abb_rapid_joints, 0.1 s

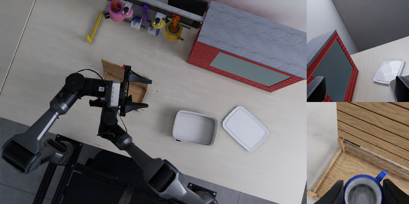R joints 69 130 -105 -43 45 68, 297 188 117, 63 28 -73, 44 -90 3, 40. L joints -13 84 -60 87 -64 -47, 298 34 354, 24 -97 -11, -89 -17 -41, 74. Camera 180 -35 1232, 12 4 -99, 34 -94 0
T_ROB_R: MoveAbsJ [69.3,130.3,-104.7,-42.5,44.6,67.6], vmax, fine, tool0;
T_ROB_R: g_MoveTo 39.7;
T_ROB_L: MoveAbsJ [-12.9,84.2,-60.1,87.2,-63.5,-47.2], vmax, fine, tool0;
T_ROB_L: g_MoveTo 73.6;

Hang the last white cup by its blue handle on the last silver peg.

T_ROB_R: MoveAbsJ [66.2,116.9,-80.2,-50.2,30.6,69.3], vmax, fine, tool0;
T_ROB_R: g_MoveTo 29.1;
T_ROB_L: g_MoveTo 74.0;
